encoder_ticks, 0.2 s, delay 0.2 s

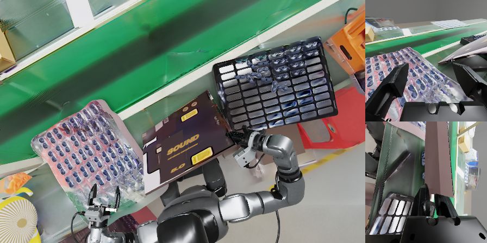R joints 13 -70 -45 -19 29 -18 83, 203 -204 261, 36 64 -68, 75 23 62, 10. L joints 16 19 75 -39 -23 46 -81, 164 276 203, 89 -39 -24, -40 -92 4, 80. Camera 287 -93 1032, 2 3 -100, -33 -94 -3
2201,1253,1537,1828,2374,1843,2994,10,2233,2267,2901,1601,1788,2573,1127,80

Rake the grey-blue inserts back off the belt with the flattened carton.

2203,1231,1512,1841,2408,1849,2996,0,2233,2267,2901,1601,1788,2573,1127,80
